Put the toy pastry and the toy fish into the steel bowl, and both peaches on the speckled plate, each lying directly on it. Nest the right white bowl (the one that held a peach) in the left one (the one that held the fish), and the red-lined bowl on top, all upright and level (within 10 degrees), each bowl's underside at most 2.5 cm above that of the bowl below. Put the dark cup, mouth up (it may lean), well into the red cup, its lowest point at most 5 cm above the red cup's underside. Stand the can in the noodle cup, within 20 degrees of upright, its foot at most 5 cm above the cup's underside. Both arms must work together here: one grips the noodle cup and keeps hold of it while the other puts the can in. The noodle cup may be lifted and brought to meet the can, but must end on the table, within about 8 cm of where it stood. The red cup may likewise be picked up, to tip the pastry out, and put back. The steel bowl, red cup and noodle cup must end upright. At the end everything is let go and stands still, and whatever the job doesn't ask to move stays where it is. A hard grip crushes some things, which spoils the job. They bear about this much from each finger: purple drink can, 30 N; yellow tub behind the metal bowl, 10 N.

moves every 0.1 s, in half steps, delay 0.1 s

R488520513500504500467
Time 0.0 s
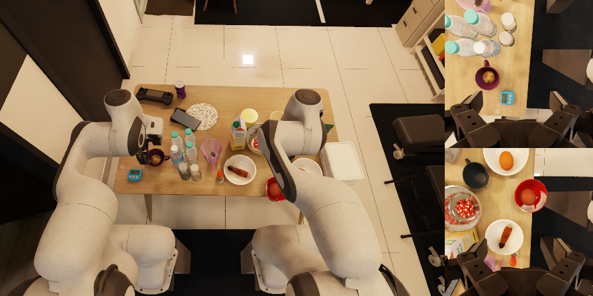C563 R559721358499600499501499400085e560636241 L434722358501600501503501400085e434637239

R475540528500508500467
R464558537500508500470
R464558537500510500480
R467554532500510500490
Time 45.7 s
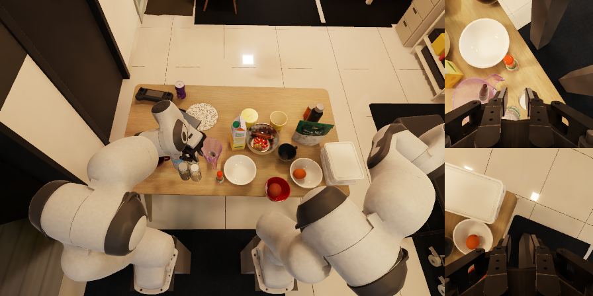C563 R656727336500600500538500407026e563629267 L481754368531594490446509416024e438629278

L568518510505490506500
L565518512505490506500
L565518512505490506500
L567518512504490507500
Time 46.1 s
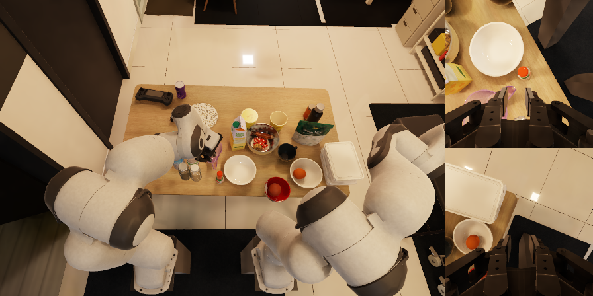C563 R656727336500600500538500407026e563629267 L495757370528596495452510413024e442630284

L565520512504492507500
L565522514505492506500
L565522514505492506500
L564522511503492505500
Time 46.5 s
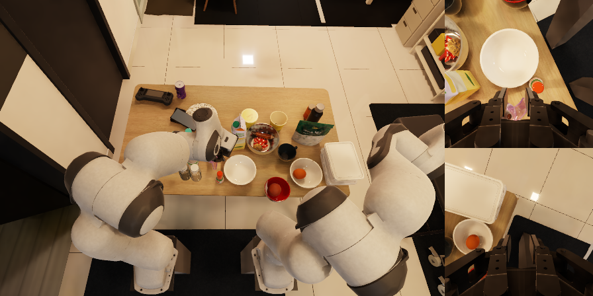C563 R656727336500600500538500407026e563629267 L508761372524597500457511410024e446632291

L567520514503492505500
L564520515505492506500
L565522514505492506500
L565522512505492506500
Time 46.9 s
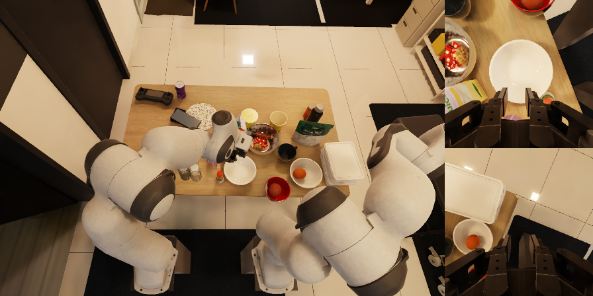C563 R656727336500600500538500407026e563629267 L522766374521598503462511408024e452635300

L565522514505492506500
L564522515505492506500
L565522514503492505500
L562522515503492505500
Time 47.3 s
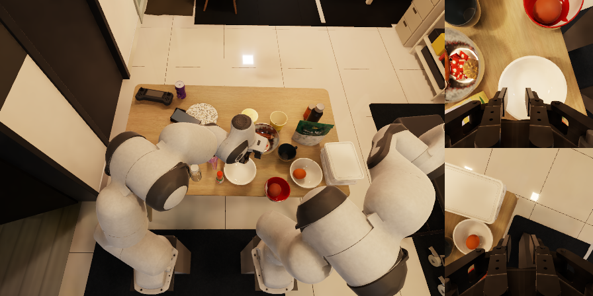C563 R656727336500600500538500407026e563629267 L536770377517598507467512407024e459640307

L562522515505492506500
L567520514505492506500
L565520512503492505500
L565520514503492505500
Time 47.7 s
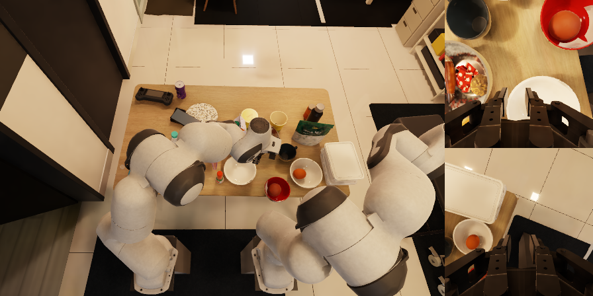C563 R656727336500600500538500407026e563629267 L549775379513599510472514405024e468646312

L565520514503494505500
L565522514505494506500
L565520514505492506500
L565520514505492506500
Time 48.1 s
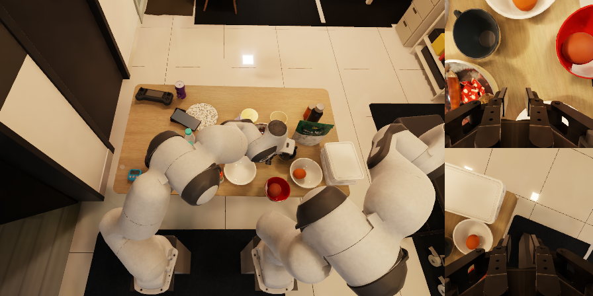C563 R656727336500600500538500407026e563629267 L563779381510599513476515404024e478654315

L567518512503494505500
L567518514503494505500
L562518515503494505500
L539512510
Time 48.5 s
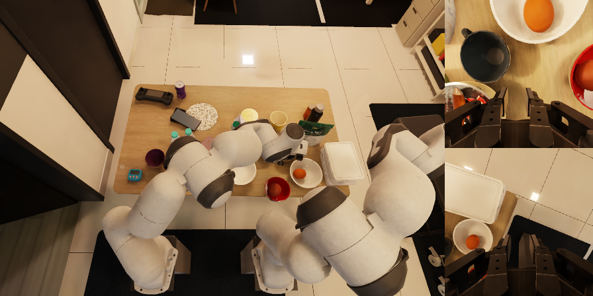C563 R656727336500600500538500407026e563629267 L576784383506599515480516403024e487664316

L533508508501496502500
L529506509501494502500
L538508507
L530510503e514532509
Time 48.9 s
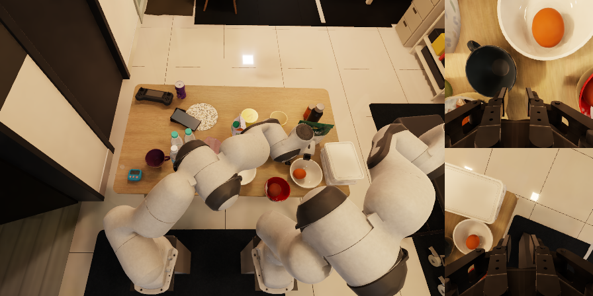C563 R656727336500600500538500407026e563629267 L584786384504599516482517403024e492671316

L513512506
L502514507
L501516502
L504514501500498500500
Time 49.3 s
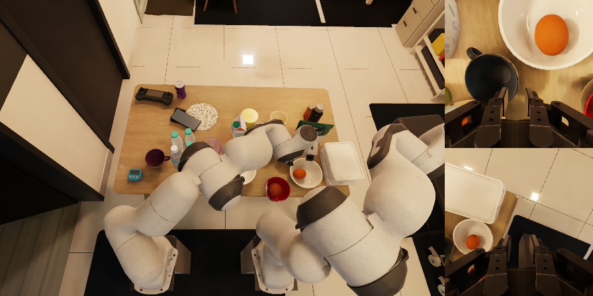C563 R656727336500600500538500407026e563629267 L586789385503599517482517403024e494675317

L503512503
L503512505
L501512502
L501506502
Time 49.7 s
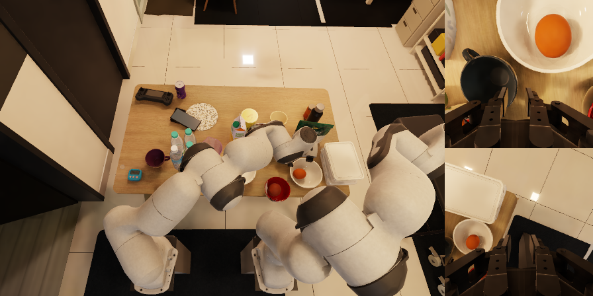C563 R656727336500600500538500407026e563629267 L587792385503599516483517403024e495677318

hold
hold
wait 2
L503514505
L505526506
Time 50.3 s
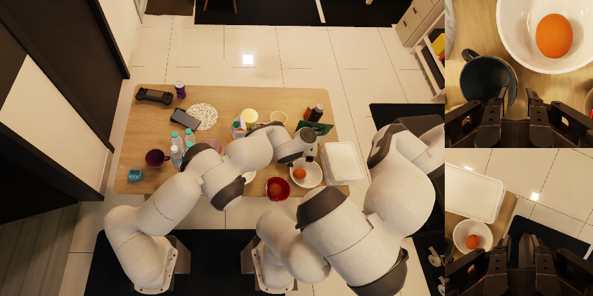C563 R656727336500600500538500407026e563629267 L587793385503599517483517403024e496679318

L506530508
L505522506
L503512505
L501514502
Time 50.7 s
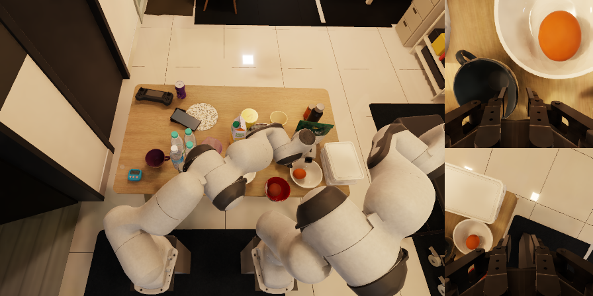C563 R656727336500600500538500407026e563629267 L588798386503599517483517403024e497683319

L501516502
L501512502
L501508502
L501510502
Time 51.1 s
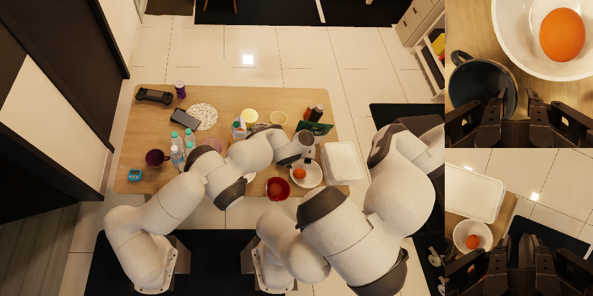C563 R656727336500600500538500407026e563629267 L588800387503599517483517403024e497684320

L501508502500500500476
L501504502500500500476
L500498500500500500479
L498498499500500500488
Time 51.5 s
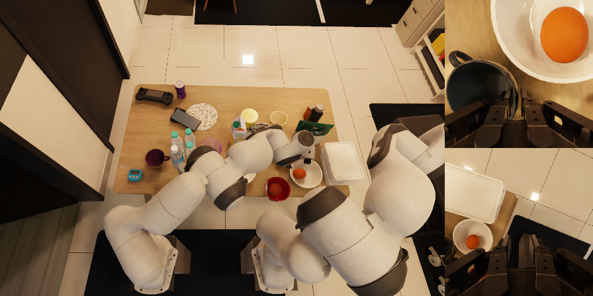C563 R656727336500600500538500407026e563629267 L588802387503599517483517403009e498686320

L498500499500500500493
L498500499500500500493
L498500499500500500493
hold
hold
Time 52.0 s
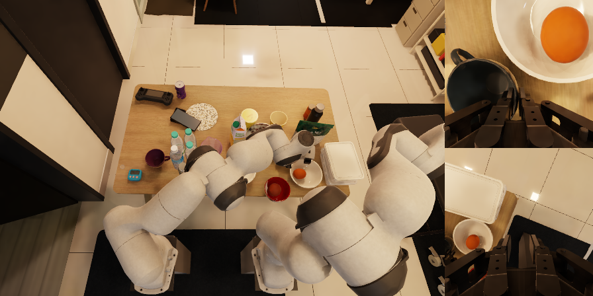C563 R656727336500600500538500407026e563629267 L588801387503599517483517403007e498685320

hold
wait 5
L500466500
L500434500
L492394500
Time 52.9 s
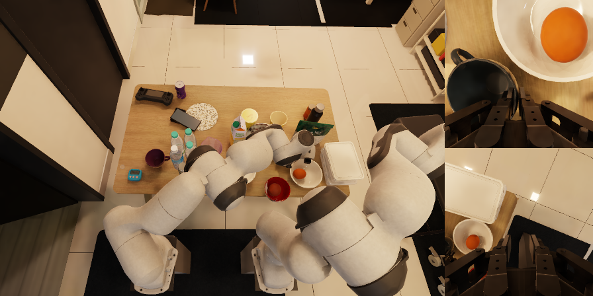C563 R656727336500600500538500407026e563629267 L588798387503598517483517403007e497683319

L484386499
L459396504499502498493
L441408509
L428416509499504498493
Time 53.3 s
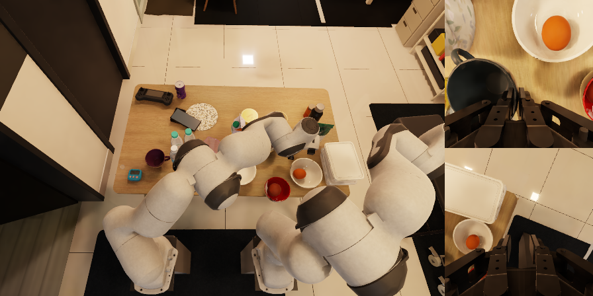C563 R656727336500600500538500407026e563629267 L582776388503598518483518403007e490668316

L435418507
L446434504499502496493
L448450507
L450458508501504498493
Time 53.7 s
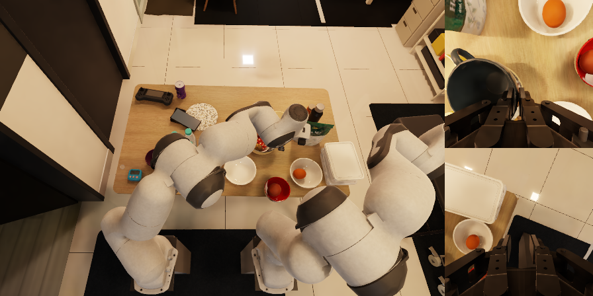C563 R656727336500600500538500407026e563629267 L569760391505598518483518403007e479654313

L451454508
L454448507501502496493
L450450508
L445458510
